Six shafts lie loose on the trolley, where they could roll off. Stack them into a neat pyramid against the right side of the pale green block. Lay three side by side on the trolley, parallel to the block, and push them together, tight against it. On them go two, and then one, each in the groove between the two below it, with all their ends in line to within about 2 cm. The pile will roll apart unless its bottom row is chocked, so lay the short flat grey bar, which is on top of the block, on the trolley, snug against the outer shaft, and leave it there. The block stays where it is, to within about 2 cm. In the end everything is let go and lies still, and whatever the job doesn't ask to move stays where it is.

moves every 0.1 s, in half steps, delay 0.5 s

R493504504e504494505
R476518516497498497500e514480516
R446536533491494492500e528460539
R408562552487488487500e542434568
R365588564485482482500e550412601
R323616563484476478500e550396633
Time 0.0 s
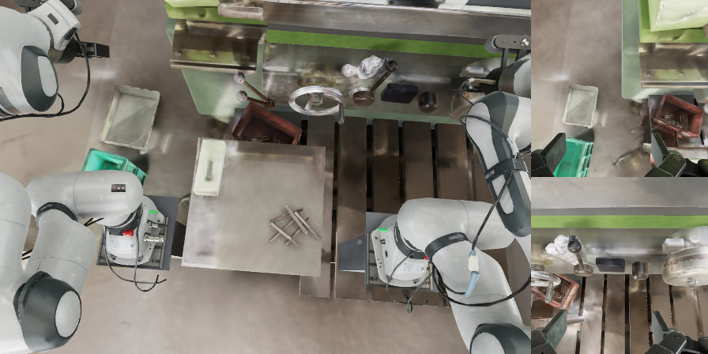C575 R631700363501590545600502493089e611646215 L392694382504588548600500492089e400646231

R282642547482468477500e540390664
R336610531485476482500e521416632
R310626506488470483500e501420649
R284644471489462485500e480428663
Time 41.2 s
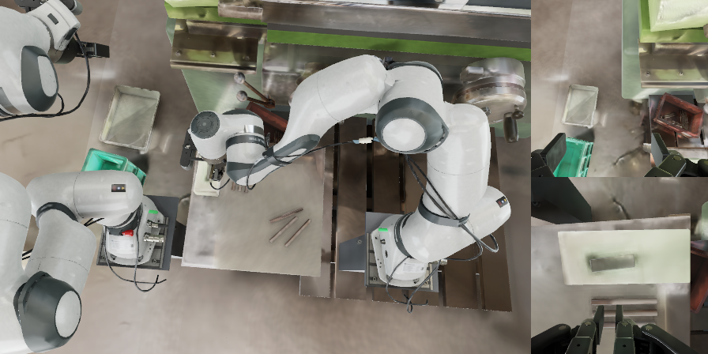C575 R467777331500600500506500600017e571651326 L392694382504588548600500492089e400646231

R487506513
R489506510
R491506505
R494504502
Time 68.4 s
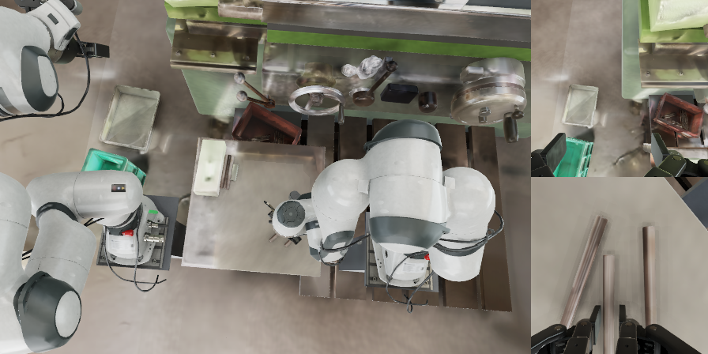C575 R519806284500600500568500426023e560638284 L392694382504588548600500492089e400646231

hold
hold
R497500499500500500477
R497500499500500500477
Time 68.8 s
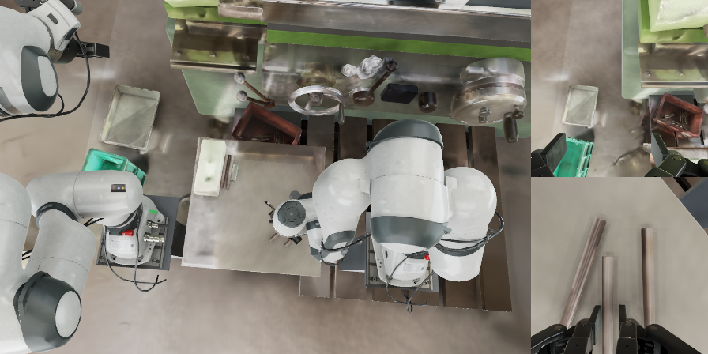C575 R519806284500600500568500426023e560638284 L392694382504588548600500492089e400646231

R498500501500500500481
R498500501500500500489
R498500501500500500489
R498500501500500500489
hold
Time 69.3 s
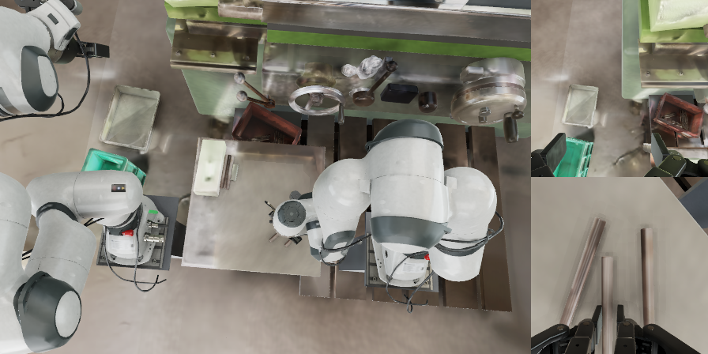C575 R519806284500600500568500426012e560638284 L392694382504588548600500492089e400646231

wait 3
R498472501
R498444501
R477424527501490508490
R461412553503480516490
R451430575504472520490
R452454583507468521490
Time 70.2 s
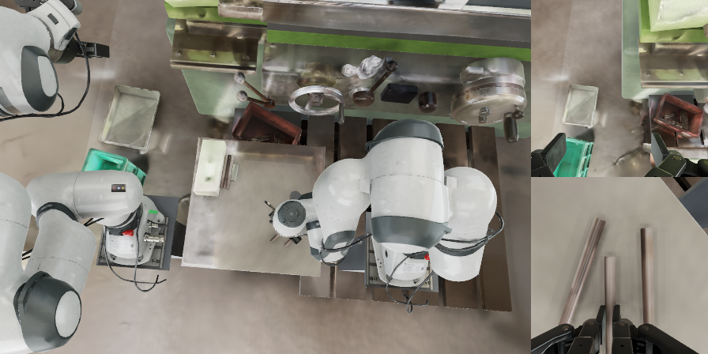C575 R519806284501600500568500426012e562637284 L392694382504588548600500492089e400646231

R454476576506468519490
R446490571507466521490
R435496572508466523490
R433502571508466525490
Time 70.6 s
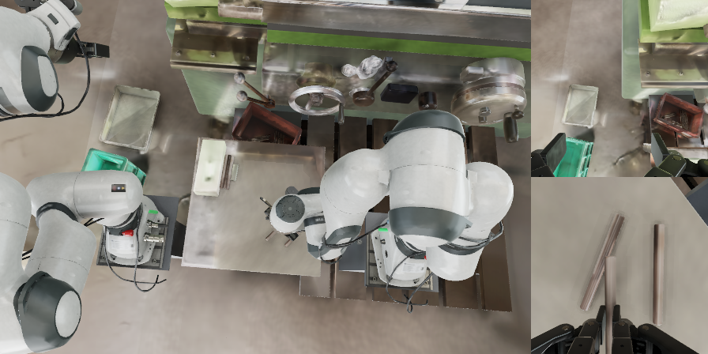C575 R513796289494600500572504430012e568633287 L392694382504588548600500492089e400646231

R430508574508466525490
R428512575508466525490
R429514572509466522490
R426514575509466522490
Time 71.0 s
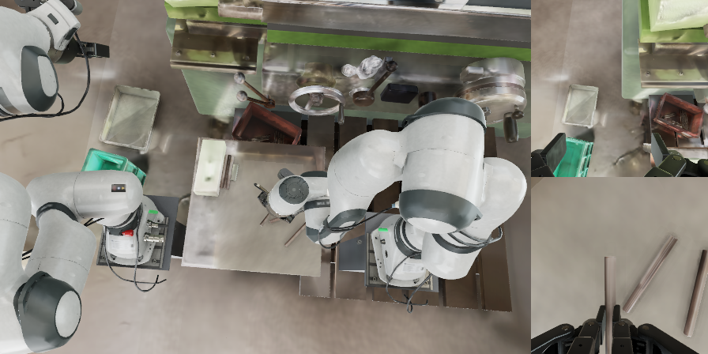C575 R507791300486599503580513442012e572631292 L392694382504588548600500492089e400646231

R426514575512466523490
R427512571512466523490
R425514571512466523490
R424516569514466523490
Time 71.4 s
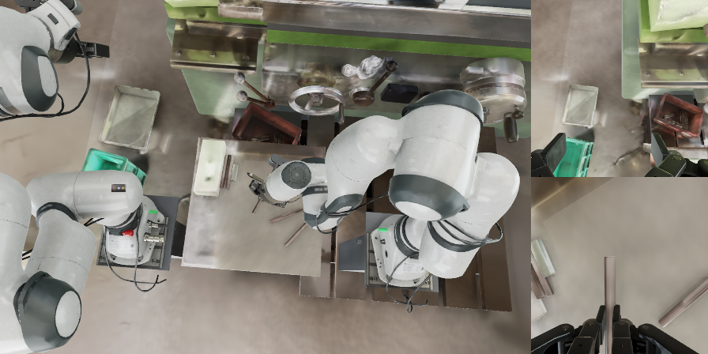C575 R498789311474597504586525455012e570633297 L392694382504588548600500492089e400646231

R426518569514468523490
R423534559511472520490
R426548544507478515490e449574551
R434552528506482511490
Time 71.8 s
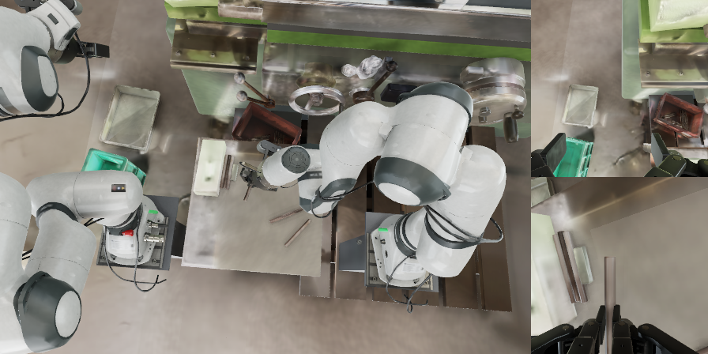C575 R489788322464593506589536470012e568638303 L392694382504588548600500492089e400646231

R441556511503486509490
R448554501501490508490
R454552494500492506490
R460546492499494504490
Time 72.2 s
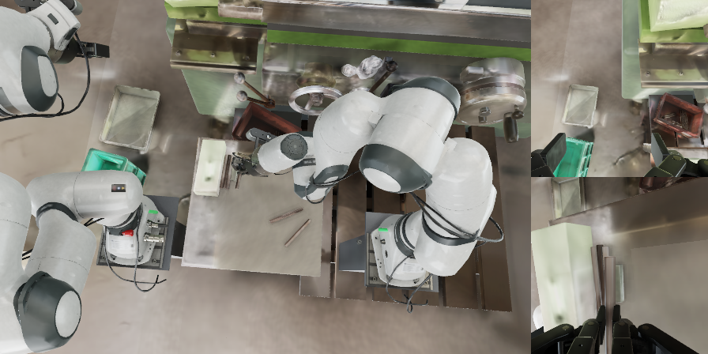C575 R480788333456590507588544483012e564643309 L392694382504588548600500492089e400646231

R465542490499494504490e469546515
R472540490499496504490
R476538491499496504490
R483534493
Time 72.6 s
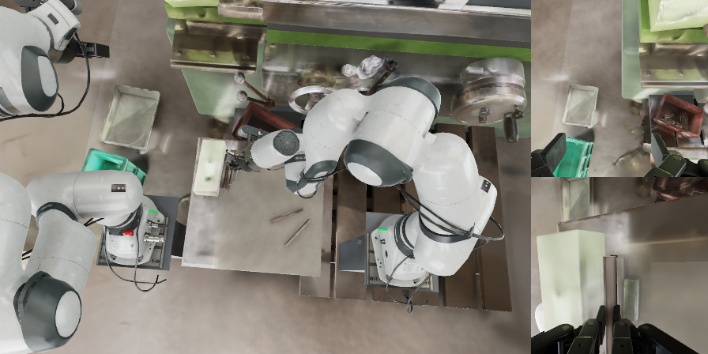C575 R474793336454589507588546487012e560649312 L392694382504588548600500492089e400646231

R485530494
R485528494
R485528494
R483528493
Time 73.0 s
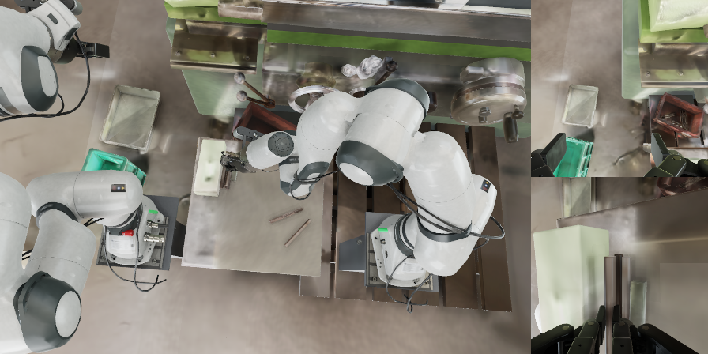C575 R471796335454588507588547488012e557653313 L392694382504588548600500492089e400646231

R485526492
R487524492
R489522491
R491520490
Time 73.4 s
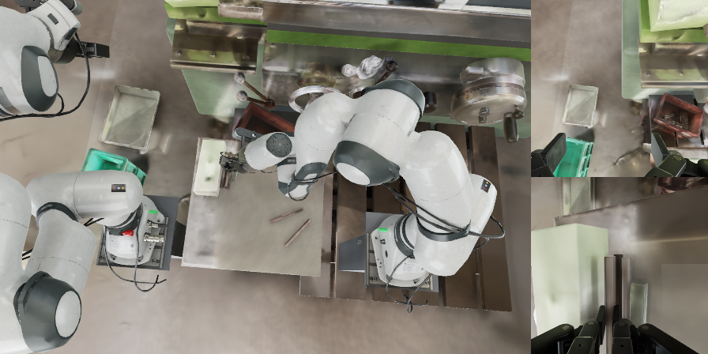C575 R470798336454589507588547488012e556654314 L392694382504588548600500492089e400646231

R491518490
R494514494
R495508497
hold
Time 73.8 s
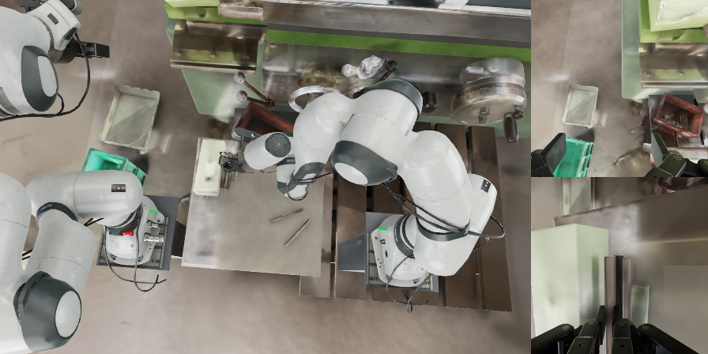C575 R469799336454588507587547488012e555655314 L392694382504588548600500492089e400646231

R502496506
R504494505
R504496505
R504496501
